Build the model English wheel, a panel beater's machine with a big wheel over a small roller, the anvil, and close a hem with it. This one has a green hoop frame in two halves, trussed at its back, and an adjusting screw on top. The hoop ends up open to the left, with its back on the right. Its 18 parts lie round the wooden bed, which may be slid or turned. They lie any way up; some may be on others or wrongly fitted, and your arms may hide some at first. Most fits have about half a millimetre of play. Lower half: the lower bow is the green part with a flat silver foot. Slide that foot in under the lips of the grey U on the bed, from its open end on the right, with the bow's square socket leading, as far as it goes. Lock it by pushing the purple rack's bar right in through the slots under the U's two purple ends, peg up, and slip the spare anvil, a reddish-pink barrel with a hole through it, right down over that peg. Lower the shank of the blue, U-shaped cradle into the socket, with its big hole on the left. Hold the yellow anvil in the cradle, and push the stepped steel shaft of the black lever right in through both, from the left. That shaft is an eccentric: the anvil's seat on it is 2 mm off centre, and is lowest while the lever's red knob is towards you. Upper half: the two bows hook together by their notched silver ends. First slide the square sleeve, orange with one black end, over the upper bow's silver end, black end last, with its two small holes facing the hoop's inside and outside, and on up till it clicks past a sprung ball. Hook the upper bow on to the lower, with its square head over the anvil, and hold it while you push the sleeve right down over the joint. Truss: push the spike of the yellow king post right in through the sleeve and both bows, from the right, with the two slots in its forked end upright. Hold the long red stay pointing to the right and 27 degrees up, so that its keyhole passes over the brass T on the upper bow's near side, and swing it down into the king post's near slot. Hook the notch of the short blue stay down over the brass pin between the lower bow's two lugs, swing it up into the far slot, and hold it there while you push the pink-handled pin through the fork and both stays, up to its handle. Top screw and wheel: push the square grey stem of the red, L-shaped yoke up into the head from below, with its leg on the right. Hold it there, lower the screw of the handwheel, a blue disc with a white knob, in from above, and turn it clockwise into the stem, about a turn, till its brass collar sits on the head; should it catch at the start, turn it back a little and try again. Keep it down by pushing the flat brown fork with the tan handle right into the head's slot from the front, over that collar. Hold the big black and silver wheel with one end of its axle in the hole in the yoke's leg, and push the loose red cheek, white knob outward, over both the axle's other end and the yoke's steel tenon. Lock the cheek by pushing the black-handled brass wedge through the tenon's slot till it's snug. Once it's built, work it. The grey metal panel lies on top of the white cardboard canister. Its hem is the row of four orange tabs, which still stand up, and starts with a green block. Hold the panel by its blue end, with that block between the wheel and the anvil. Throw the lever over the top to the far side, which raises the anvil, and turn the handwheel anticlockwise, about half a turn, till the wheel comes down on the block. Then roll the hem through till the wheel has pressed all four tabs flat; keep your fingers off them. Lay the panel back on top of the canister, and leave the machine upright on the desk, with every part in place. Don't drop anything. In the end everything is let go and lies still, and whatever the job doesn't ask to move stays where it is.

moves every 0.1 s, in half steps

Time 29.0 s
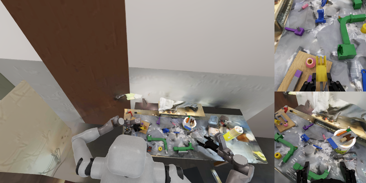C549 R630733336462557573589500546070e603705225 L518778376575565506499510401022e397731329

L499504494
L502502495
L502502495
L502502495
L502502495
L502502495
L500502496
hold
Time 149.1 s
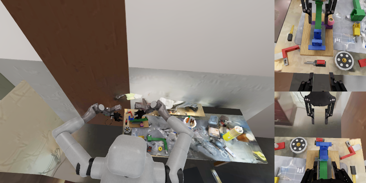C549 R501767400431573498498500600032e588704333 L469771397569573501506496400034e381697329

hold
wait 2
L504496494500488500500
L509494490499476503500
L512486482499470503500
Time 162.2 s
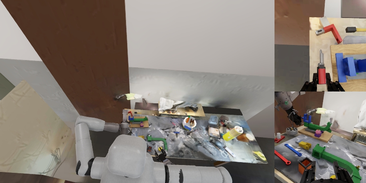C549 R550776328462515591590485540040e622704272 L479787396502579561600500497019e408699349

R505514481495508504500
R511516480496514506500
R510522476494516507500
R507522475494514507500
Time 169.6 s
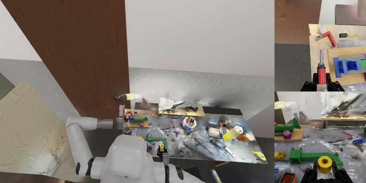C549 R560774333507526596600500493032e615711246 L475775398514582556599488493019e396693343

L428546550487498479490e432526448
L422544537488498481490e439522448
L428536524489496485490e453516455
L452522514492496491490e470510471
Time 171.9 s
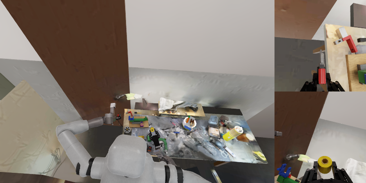C549 R535738358466456583591462517032e611728260 L461783405525584548597474495019e384697333

R425420532558476467490e490536567
R420426527559476464490e488530575
R420436526561480459490e489522581
R421446523560482457490e489514587
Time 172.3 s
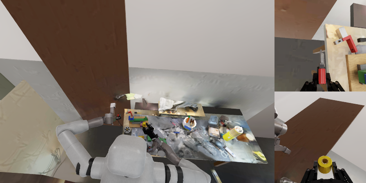C549 R518724362439441552573432509032e609734274 L461783405525584548597474495019e384697333

R423456524559484455490e488504590
R427466529558486453490e489494592
R434474535558488452490e488484594
R442480542557492450490e489474592
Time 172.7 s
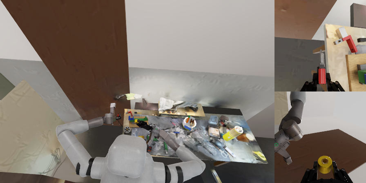C549 R502720366415453521545412483032e606732292 L461783405525584548597474495019e384697333

R450484552557496450490e487466588
R460484558555498450490e488458583
R472484566551502452490e489452576
R481480573548504455490e489446570
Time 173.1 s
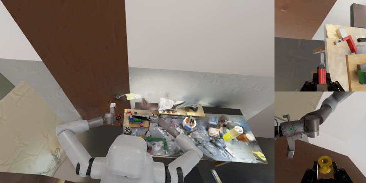C549 R494720378402482507512414450032e604724308 L461783405525584548597474495019e384697333

R489478576547506456490e488442564
R496472578544508460490e489442555
R504468575541510463490e489442546
R508466570536510467490e490444539
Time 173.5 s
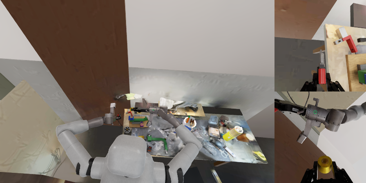C549 R494716393401508512486434427032e602714318 L461783405525584548597474495019e384697333

R512464564532508473490e492448532
R514466557527508477490e491456525
R511468547521508482490e494464518
R508474534514506487490e497472512
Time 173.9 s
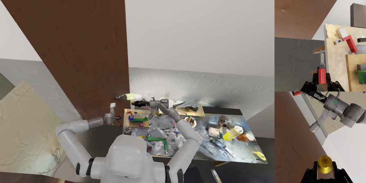C549 R496710403404521520472451418032e601706323 L461783405525584548597474495019e384697333

R506484519509504492490e499484507
R504494509e499494503
R502496504
hold
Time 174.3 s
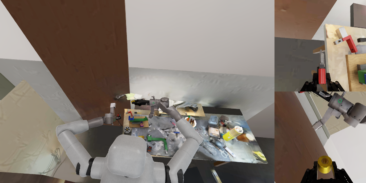C549 R496709405405523521470454416032e600704324 L461783405525584548597474495019e384697333

R501496502
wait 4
R492510497500498496490e495498504
R470540487504492483490e486490517
R443580472509482466490e470478532
R429614461515474448490e455466543
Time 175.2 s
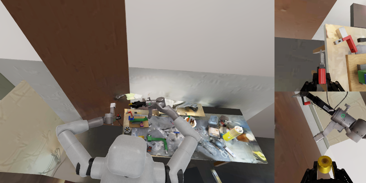C549 R489721401409539515470464412032e596701328 L461783405525584548597474495019e384697333

R435632456520470435490e443454550
R456640462528468427490e436444549
R485636474532466423490e430438545
R514620492534468422490e429434537
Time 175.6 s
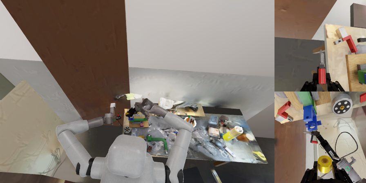C549 R483749396438578511480498402032e584690337 L461783405525584548597474495019e384697333

R538594512536472426490e432434529
R548566525535476435490e441442519
R545540529529482451490e455454511
R530520520518490471490e474472505
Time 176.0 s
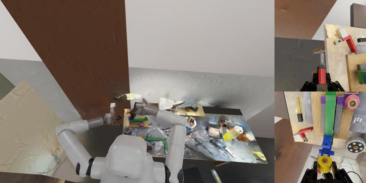C549 R491762400471593523500524403032e573680341 L461783405525584548597474495019e384697333

R515506509508496488490e490488502
R505502502
hold
R504502498
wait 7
R499502498499500498490
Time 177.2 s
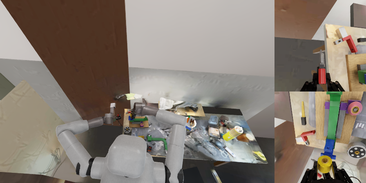C549 R493762401474593525502526403032e572679341 L461783405525584548597474495019e384697333

R499504498498502496490
R498504501
R498506501e489480500
R500510500e488478498
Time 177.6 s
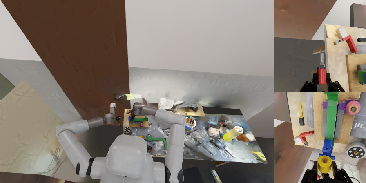C549 R492764400475594524501525403032e570677342 L461783405525584548597474495019e384697333

R503508503
R501506502
R498508501
R498510501
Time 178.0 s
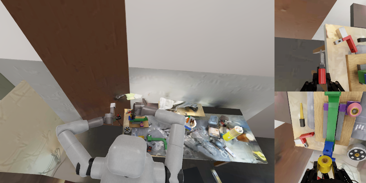C549 R493765401476594525501526403032e569676342 L461783405525584548597474495019e384697333

R498512501
R498510501e494494501
R500510500e494492501
R501508502
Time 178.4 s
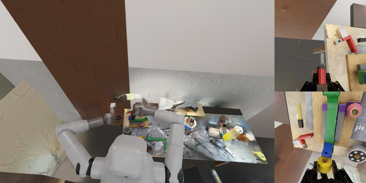C549 R493767401476594524501525403032e569676342 L461783405525584548597474495019e384697333

R498508501
R498510501
R500512500
R500512500
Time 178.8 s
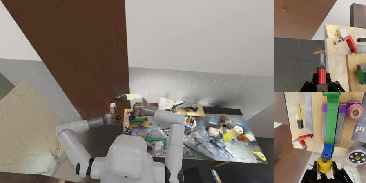C549 R493768401476594525501526403032e568677342 L461783405525584548597474495019e384697333

R498512501
R498510501
R500510500
R500510500
